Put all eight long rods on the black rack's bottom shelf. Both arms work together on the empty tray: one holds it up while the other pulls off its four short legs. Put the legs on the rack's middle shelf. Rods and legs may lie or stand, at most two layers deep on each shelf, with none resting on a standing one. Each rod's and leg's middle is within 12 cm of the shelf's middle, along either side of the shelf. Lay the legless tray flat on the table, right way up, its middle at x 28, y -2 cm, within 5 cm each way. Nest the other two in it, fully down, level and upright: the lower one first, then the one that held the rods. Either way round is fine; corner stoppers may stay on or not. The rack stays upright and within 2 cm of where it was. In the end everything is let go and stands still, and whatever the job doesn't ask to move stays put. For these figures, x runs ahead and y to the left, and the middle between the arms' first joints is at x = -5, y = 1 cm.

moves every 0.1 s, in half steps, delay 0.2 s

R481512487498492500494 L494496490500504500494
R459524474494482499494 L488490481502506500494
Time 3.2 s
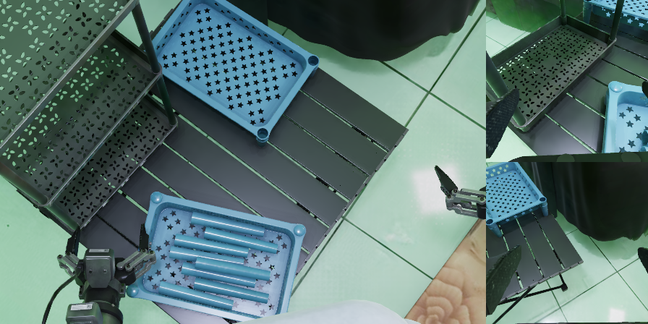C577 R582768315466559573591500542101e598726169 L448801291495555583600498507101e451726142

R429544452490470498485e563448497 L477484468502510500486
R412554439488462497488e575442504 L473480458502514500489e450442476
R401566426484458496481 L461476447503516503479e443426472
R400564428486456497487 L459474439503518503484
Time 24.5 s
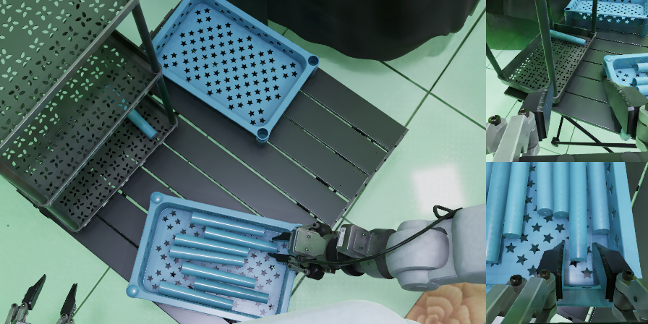C577 R512826284435575513520500598028e630708284 L432788266519549585598500478045e432695133

R499506498500502498472
R501500494498500500482
R501500494498500500484
R501500496498500500484
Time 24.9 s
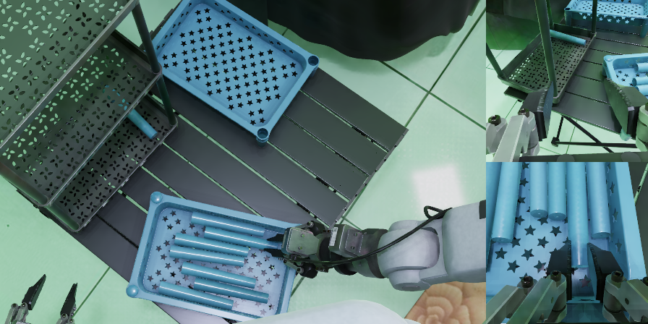C577 R512828284436575514521500598017e628710285 L432788266519549585598500478045e432695133

R502500499500500500484
R500476498
R502452499
R497434497
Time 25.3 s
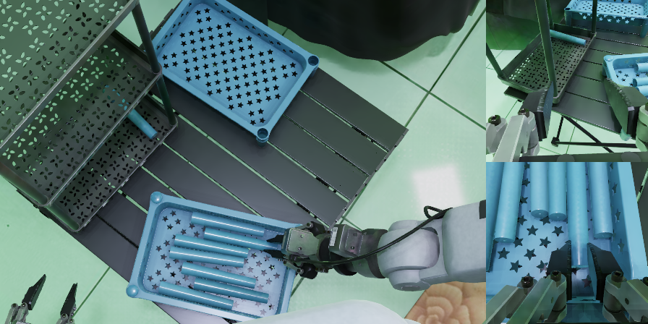C577 R512825285436576514521499598017e629708284 L432788266519549585598500478045e432695133

R495430497
R495454497
R495480497
R499496496
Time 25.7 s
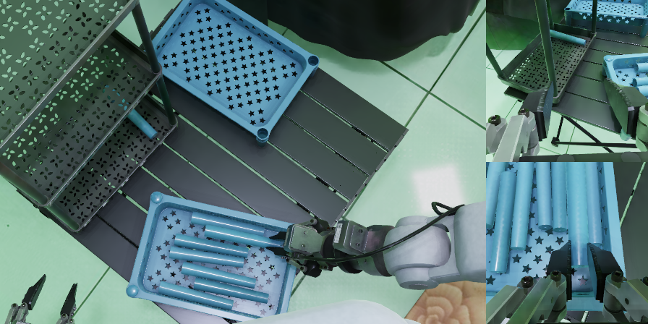C577 R512816285436575514521499598017e632704283 L432788266519549585598500478045e432695133

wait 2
R478498515502506500490
R455498534504512501490
R419498552507518504490
R407502568511524505490
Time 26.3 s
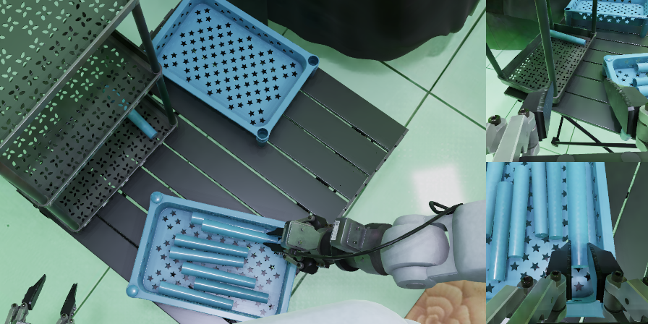C577 R506815290436575520527497596017e627708285 L432788266519549585598500478045e432695133

R396500571511526505490
R400502574512526503490
R397500578511526505490
R399502578511528505490
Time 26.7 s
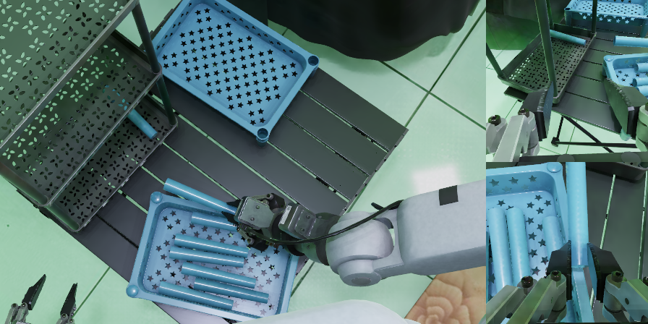C577 R488815303439571536542491590017e614719291 L432788266519549585598500478045e432695133

R399504578512528503490
R399506576510526502490
R404510580506524499490
R410516581503522495490
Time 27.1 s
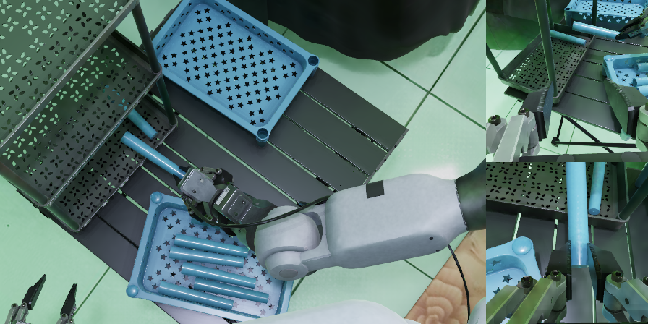C577 R467814318446566552559486579017e594732294 L432788266519549585598500478045e432695133

R429532571497514489490
R448548561489508485490e416516500
R480556547491506487490e446512495
R496558526492506490490
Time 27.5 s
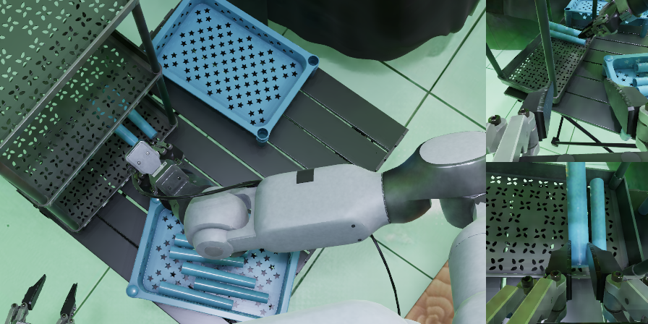C577 R451820331455571555565484574017e575738295 L432788266519549585598500478045e432695133

R509554506494504492490
R504536501497502495490
R504520499
R501510496
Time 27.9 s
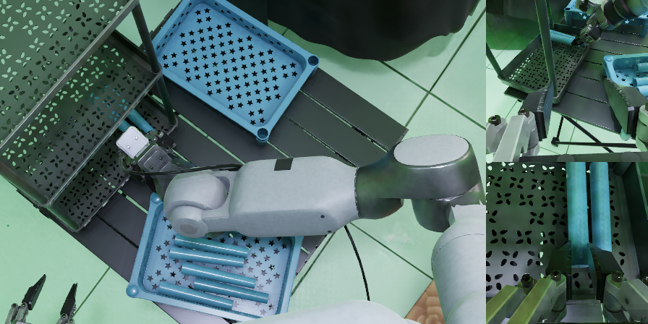C577 R451828335460574554567483573017e568740294 L432788266519549585598500478045e432695133

R501504496
R499504496
R499504496
R499502496
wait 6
R500502498498500500514
R501500496498500500510
R507476489500500500508
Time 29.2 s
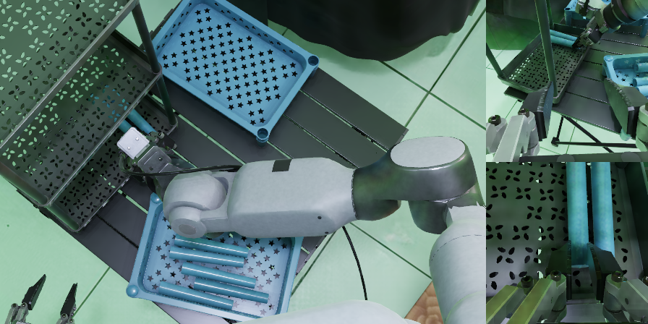C577 R451830334461575553567483573018e568740294 L432788266519549585598500478045e432695133

R512452486
R529422466500494502500
R543402451499490504500
R567420428497482505505
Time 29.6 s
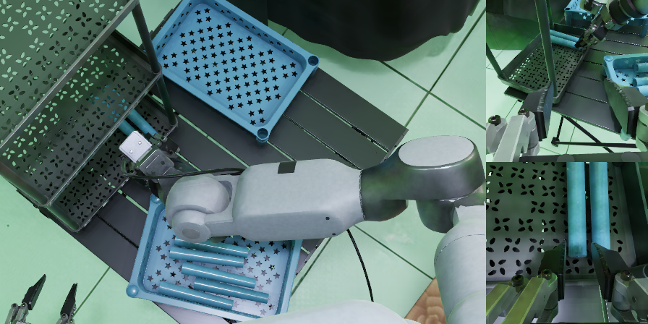C577 R456821329461576552565483574026e577737295 L432788266519549585598500478045e432695133

R580446408492474506505
R600476403493470504507e628430507
R600482403492468506505e621422501
R602486401493468504507
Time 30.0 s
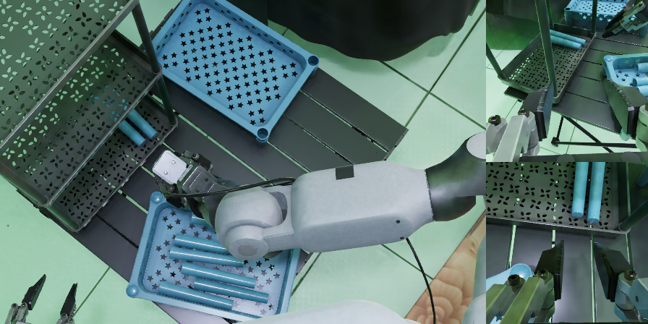C577 R471812314451576543554488583031e596730295 L432788266519549585598500478045e432695133

R604488404493470504505
R600488403491470504506
R603490408491470504500
R589490423493474504505
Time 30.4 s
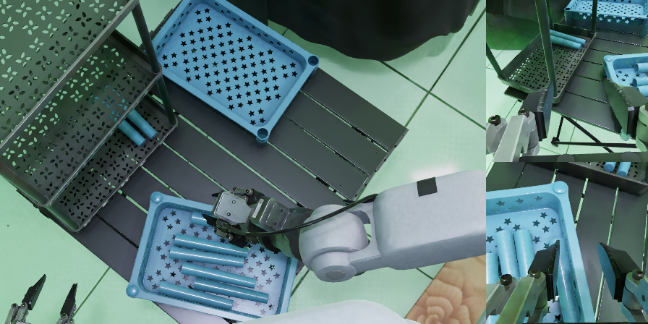C577 R492811294441576526534495594038e618715291 L432788266519549585598500478045e432695133

R580494435495478503500
R555492454498484501500
R541496467498490501500
R516494485
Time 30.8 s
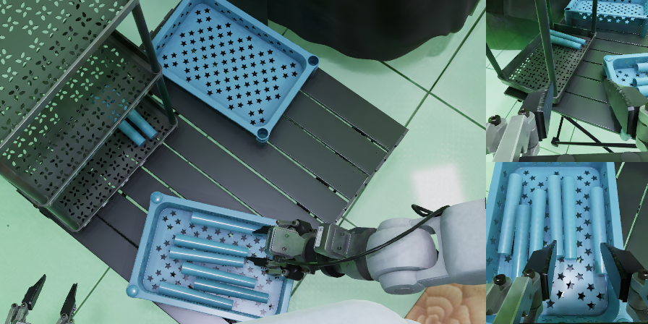C577 R508810280436576512518499598043e631704284 L432788266519549585598500478045e432695133

R508498500
R499496506
R499498504
R499498504
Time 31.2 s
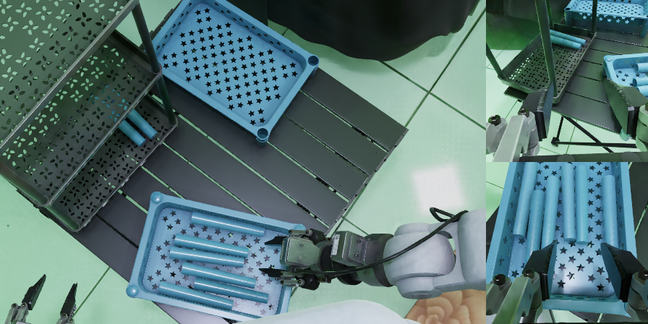C577 R510809278435575511516500599043e633702282 L432788266519549585598500478045e432695133

R499498504
R499498504
R499498504
R499498504
R499498504
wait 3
R483522502
R466546504
R454568503499498498500
R453576505
R459564507
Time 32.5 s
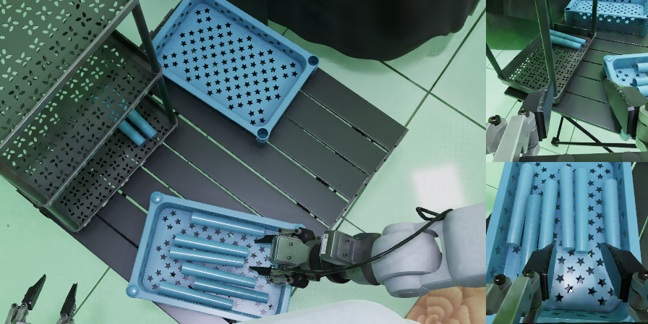C577 R503816279434575510515500599043e628707286 L432788266519549585598500478045e432695133

R468554505
R478540505
R483530504
R493516502500500500460
